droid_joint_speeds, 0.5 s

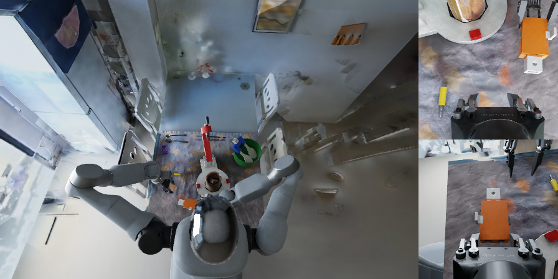R joints 18 65 -102 125 80 -18 26, 226 87 62, 9 59 -80, 99 -16 0, 54. L joints 125 32 -46 -114 -45 14 30, 324 236 69, -2 -32 -95, -100 5 1, 55. Camera -87 26 1425, 50 -1 -87, 3 -100 2

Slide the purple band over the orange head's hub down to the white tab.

[0.09, -0.25, -0.10, 0.14, -0.17, 0.13, -0.05, 0.87, 0.14, 0.17, -0.16, 0.30, -0.14, 0.03, 0.11, 0.36]
